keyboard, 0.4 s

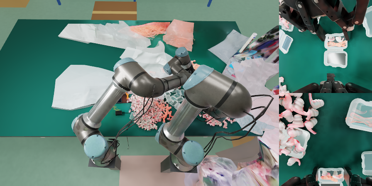R 429 1064 627, 4 91 42, -100 0 8, 53. L 433 1042 720, 48 87 -10, -88 48 4, 0. Camera 1078, 1 87 49, 100 -2 0

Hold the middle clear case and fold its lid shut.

R> x10 L> f11 s2
